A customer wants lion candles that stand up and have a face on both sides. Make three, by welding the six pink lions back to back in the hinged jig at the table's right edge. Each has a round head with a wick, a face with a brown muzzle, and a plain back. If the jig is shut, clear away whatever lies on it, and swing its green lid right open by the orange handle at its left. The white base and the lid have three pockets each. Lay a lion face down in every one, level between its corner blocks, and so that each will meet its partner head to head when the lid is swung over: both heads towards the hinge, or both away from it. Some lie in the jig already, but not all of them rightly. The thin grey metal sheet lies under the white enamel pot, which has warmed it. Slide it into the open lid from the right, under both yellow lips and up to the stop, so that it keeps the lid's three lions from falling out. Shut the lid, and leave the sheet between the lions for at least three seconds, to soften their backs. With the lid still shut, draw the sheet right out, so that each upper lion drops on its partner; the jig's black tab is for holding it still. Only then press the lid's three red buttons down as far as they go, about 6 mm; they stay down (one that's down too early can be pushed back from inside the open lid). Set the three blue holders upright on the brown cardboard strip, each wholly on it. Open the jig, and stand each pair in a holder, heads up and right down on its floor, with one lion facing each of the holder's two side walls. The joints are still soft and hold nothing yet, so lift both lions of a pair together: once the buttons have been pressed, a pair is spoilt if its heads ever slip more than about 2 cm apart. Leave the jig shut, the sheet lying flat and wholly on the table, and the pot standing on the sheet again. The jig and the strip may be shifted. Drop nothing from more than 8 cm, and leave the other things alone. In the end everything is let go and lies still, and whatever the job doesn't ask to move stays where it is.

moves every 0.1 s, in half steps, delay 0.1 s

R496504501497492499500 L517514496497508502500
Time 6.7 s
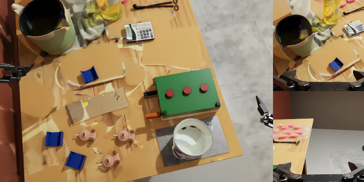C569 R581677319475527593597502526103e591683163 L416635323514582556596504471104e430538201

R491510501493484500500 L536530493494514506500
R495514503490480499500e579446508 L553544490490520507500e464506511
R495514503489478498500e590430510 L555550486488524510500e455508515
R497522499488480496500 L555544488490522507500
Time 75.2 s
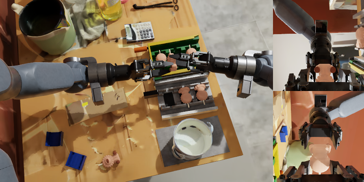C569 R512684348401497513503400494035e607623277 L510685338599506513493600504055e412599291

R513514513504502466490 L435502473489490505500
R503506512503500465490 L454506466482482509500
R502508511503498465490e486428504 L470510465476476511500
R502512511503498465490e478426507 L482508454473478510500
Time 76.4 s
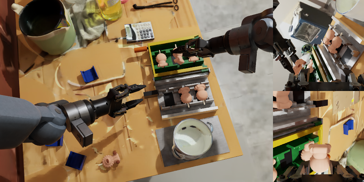C569 R516694357429568517430430486035e594587277 L491691319576546546480584449055e404571271

R502514511503500465490 L484512453474478512500e510460467
R503514508503500465490 L484512453474476512500
R504514509505500463490e423452510 L485510455475476514500
R504514509504500462490e420458509 L487508454475478514500
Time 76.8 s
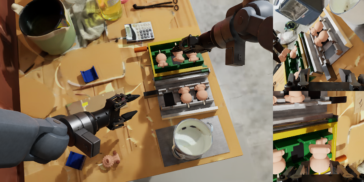C569 R517697360449584520414451484035e582579279 L487694311562562549484570431055e408563264

R505516508504498462490 L485508455474480512500
R505514511503498465490 L486508457476480511500
R506514513504500462490 L486508459477478512500
R505512516504500462490e451500513 L486510457475478514500
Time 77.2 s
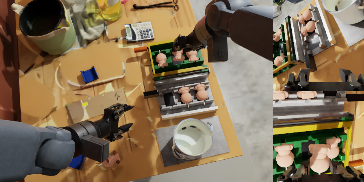C569 R519701362474594522404478483035e568573281 L483696303547576545492555417055e413556258

R504512514505500463490e465512516 L486508459475478514500
R498510511503500475490 L486508459475478514500
R493510504501498480490 L485508462477478512500
R499506503501500487490e509520511 L485508462477478512500
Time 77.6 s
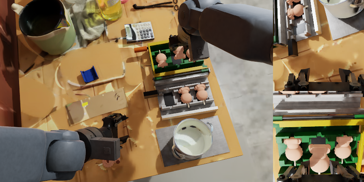C569 R519702365495597525402499483035e561574283 L479698294531588537504538407055e417551253

R500504500e538524511 L484510460475478514500e501496494
R496504498 L484508465477478512500e497502502
R496504498 L487508468477476512500
Re527516504 L485510467477476512500
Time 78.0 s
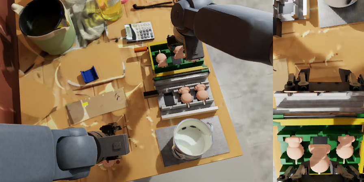C569 R519702365497597525401502483035e564577285 L474701285516596524518521404055e419550253

Re532520505 L488508470479480511500e513502513
R498504497 L492506484485488507500e502506511
R498502497 L495504489489490505500
L492504484487488506500
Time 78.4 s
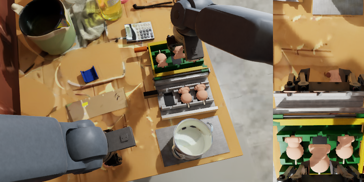C569 R519702365497597525402502483035e567579285 L472702280507599513528510405055e422550254

Re524516504 L495504484489488505500
Re527520504 L496504491492490505500
R498506497 L496504493493494504500
R498504497 L498504494494496502500
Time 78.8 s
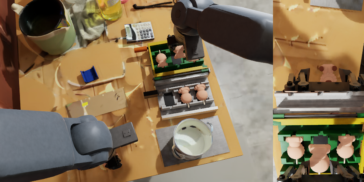C569 R519702365497597525401502483035e570581285 L470703277503600506535505406055e425550255

L496504491494494502500
L495504492493492504500
Re516512502 L495504492493492504500
Re516512502
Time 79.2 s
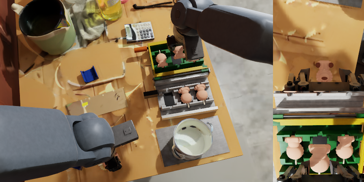C569 R520702365498597525402502483035e570582286 L469704275500600502539502408055e426550256

R498504497
R498502497
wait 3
R497512499 L500518500
R496524501 L500538500
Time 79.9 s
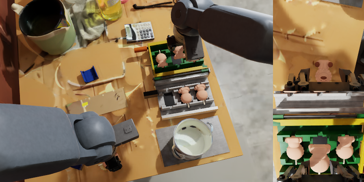C569 R519703365497597525401502483035e571583286 L470705275500600501540501408055e427550258

R497530502 L500548500
R497530502500498500490 L500548500
R499526503e510526508 L498542501e489542550
R500522500e512524507 L498534501e478542543
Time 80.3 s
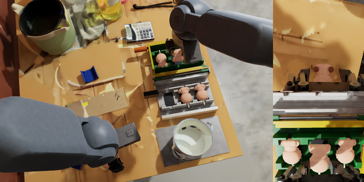C569 R519709365497597525402502482035e571587288 L469715275500600501540501408055e430556267

R498518501 L502518499
R499514503 L501506502
R501516502 L501500504500502500460
R501516502 L501500504500502500460e483508504
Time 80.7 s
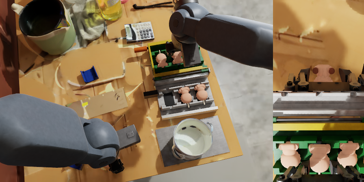C569 R519712365497597525402502482035e572590289 L469717275500600501539501408045e427561271

R500516500 L501500502502500499460e481508503
R500516500 L501500502502500499465
R501510502e507514503 L501500502500500500465
R501506502e508510502 L500500500500500500465
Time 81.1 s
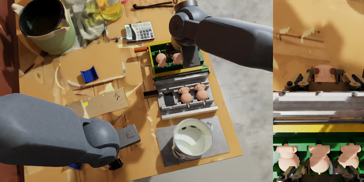C569 R519714365497597525402502482035e572592290 L469717275500600501539501408035e425560271

R500502500499500503514 L500472500
R500502500500500500509 L500446500
R502502499500500500507 L512432511500500493490
L519432519498498489490
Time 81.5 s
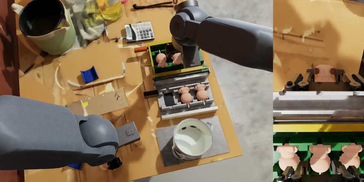C569 R519715366497597525402501482043e573593290 L470709275501600499539499408035e423556264

L519436526498496489490e503454431
R500490500 L531444537496496483490e513460444
R500478500 L534450549497494481490
R498468501 L539454553495492477490
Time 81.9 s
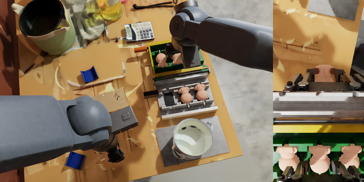C569 R519713365497597525402501482043e574591289 L477697280513599495541490409035e420550254

R500444500 L550444558492492469490e490498488
R502424496 L560436566489490464490e501496494
R503434493504500509500 L547442569493492471490
R504460488508498519500 L542452561494492476490
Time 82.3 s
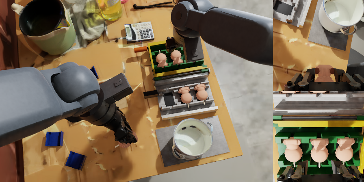C569 R518701365494596526402499482043e577586285 L488685291535593488542473413035e418551253

R509478480507498522500 L542456549492492477490e506504513
R502486484503498512500 L525472531497496485490e522494505
R500484486504498514500 L520474535498496487490
R500480481506496520500 L534462538491494479490
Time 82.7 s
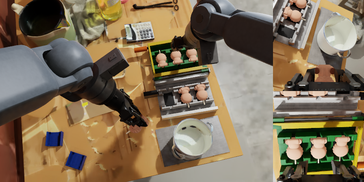C569 R519697362482594530403488480043e589585279 L494678297547587485541463416035e417552256

R511478476506498524500 L542456549491492475490
R502486484504498514500 L523474532496496486490e510504512
R502486484504498514500e528490473 L524472530496496486490e515500512
R502478482508498519500e540494462 L534462538494494480490
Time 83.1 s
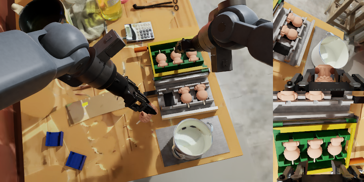C569 R520694359470590533405477478043e598586274 L500672303558580482538454420035e417555259

R516480477507500522500 L539456549494492476490
R508490483504498514500 L524474530496496486490
R505490482504498514500 L524474530496496486490e508510516
R504480481506498520500 L536460536493496478490e508514523
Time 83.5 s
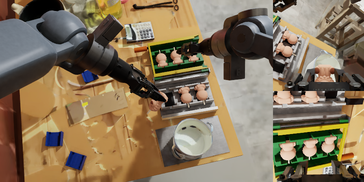C569 R521690356457583537410465475043e608588266 L508663310570569480534444424035e416558264

R510478479505498523500 L538458547492494477490
R505488485504498514500 L522476531496496486490
R506488484504500514500 L523474528496496486490
R506482480506498520500e533516462 L536460536493494478490
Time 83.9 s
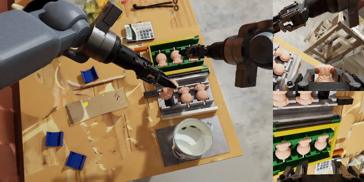C569 R523686353448576539415455473043e615591259 L514657316578560480529437428035e417561268

R512480478508498523500e539522453 L539456546492492477490
R507490486503500512500 L521474529496496486490
R506490484503500512505 L521472529496496486490
R502478482506498520505 L533462536493494478490e511520524
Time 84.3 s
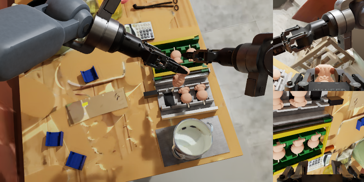C569 R524683350438567542421446470044e621595252 L520650323586548480523430432035e417566273

R510478479506498524500 L540456543492494477490e514526529
R507494486504498514500 L522478526495496489490
R510490482505498518500 L519476526497496488490
R508472471510496530500 L528468532494496483490
